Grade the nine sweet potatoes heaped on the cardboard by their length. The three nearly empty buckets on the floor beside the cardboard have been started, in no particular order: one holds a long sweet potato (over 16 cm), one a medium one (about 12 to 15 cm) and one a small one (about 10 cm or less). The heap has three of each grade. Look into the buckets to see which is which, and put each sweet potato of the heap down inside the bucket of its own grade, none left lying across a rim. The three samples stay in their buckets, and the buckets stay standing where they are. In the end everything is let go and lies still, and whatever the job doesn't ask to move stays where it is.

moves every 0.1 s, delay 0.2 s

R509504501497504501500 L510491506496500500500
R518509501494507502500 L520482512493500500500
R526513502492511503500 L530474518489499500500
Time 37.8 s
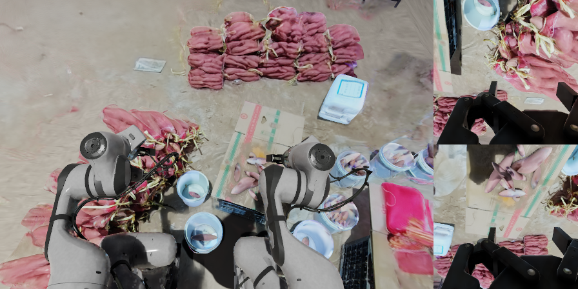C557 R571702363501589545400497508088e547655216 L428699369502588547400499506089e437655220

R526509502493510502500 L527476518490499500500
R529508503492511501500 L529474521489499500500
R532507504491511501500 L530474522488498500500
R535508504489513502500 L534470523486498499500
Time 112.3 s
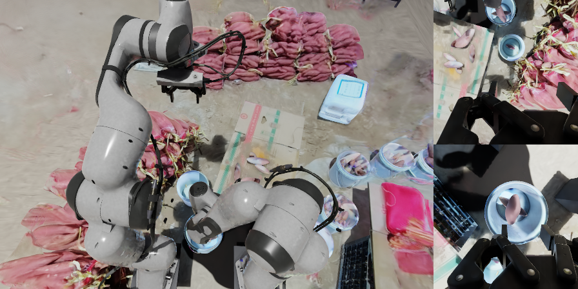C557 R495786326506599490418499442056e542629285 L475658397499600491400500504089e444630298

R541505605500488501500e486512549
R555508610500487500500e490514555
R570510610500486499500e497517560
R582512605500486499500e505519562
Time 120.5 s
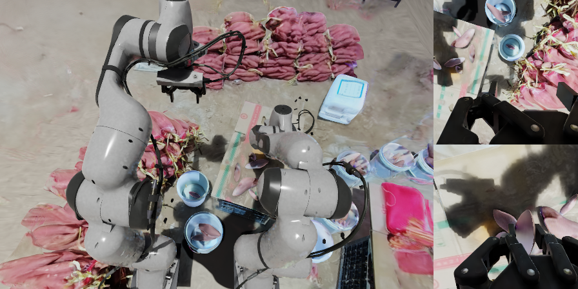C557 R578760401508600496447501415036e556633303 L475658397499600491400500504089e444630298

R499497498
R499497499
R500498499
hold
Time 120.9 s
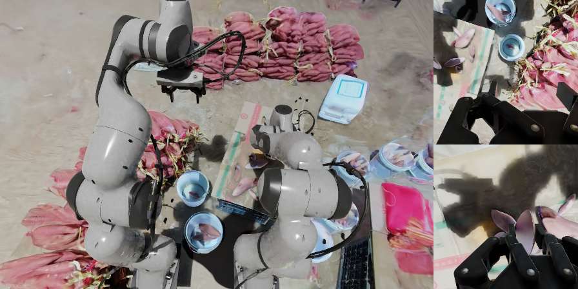C557 R578760400507600496447500415035e556633302 L475658397499600491400500504089e444630298

hold
hold
hold
hold
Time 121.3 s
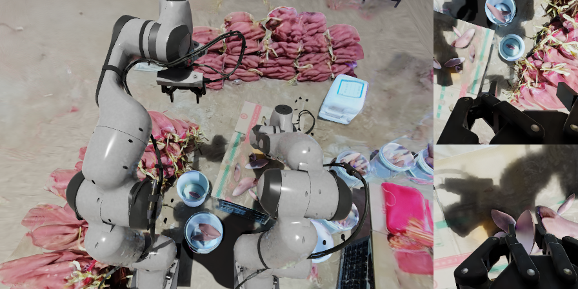C557 R578759400507600496447500415035e556632302 L475658397499600491400500504089e444630298

R497502502e500501503
R488506506500502500490e499503508
R473513513499504501490e497506517
R455523520498507501490e494511529
R436534527497511501490e490517542
R420544533496513501490e485523554
R408554535496516500490e478530562
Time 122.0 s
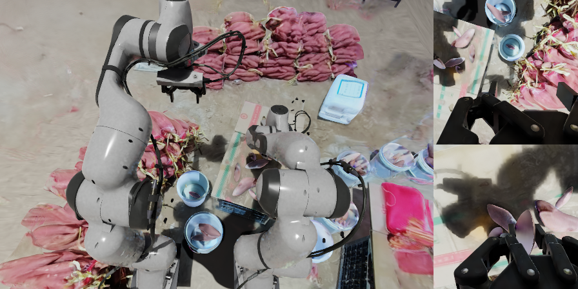C557 R568762401505600494444498417035e554634305 L475658397499600491400500504089e444630298

R398562532495517499490e470537566
R391569526495518498490e461543566
R386574518495519496490e453549563
R419558516497515496490e463540548
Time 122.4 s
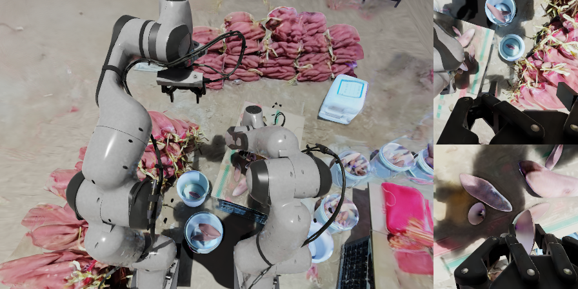C557 R539776406503599488433493426035e548640317 L475658397499600491400500504089e444630298

R420560509498515495490e458543543
R418563501498516494490e453546537
R408569491498518493490e445551533
R402575480498517492490e438556528
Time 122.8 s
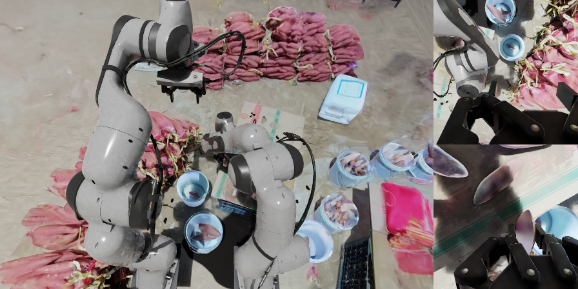C557 R512791404504598482424491436035e536650329 L475658397499600491400500504089e444630298

R406575474498516491490e437557522
R420571473499515491490e441555516
R437563477500513492490e450550510
R454552485502511493490e460542506
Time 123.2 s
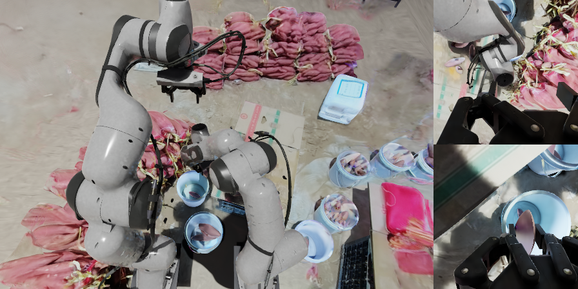C557 R484809393507597476415494448035e522661335 L475658397499600491400500504089e444630298

R472538494502509494490e471532504
R486525503503506495490e481523503
R495517509503504497490
R499512510503503497490
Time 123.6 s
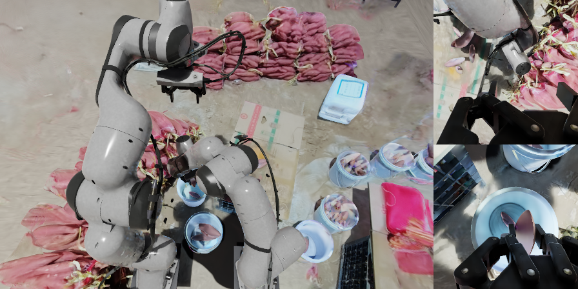C557 R472819386510596474411496454035e513669336 L475658397499600491400500504089e444630298

R500511509503503497490
R499511507503502497490
R499511505502502497490
R499511504502501498490
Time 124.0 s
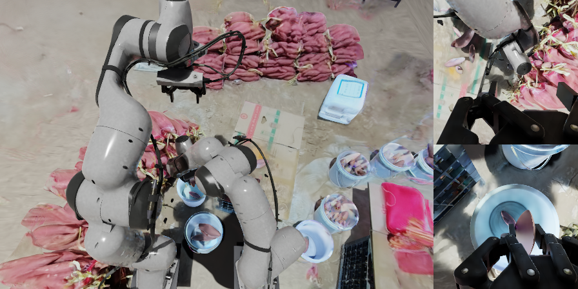C557 R472820387510596475410497456035e512671336 L475658397499600491400500504089e444630298

R499509503
R499506503
R500502502
R501499502
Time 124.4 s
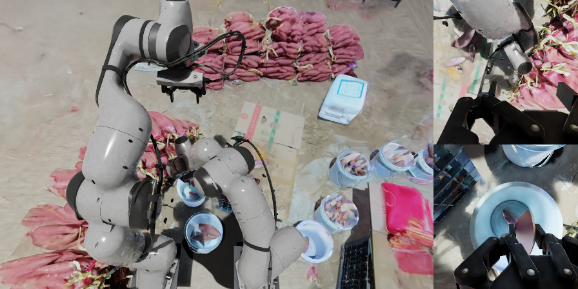C557 R472822388511596476410499457035e511673337 L475658397499600491400500504089e444630298

R501497501
R502497500
R502498499
R501498499
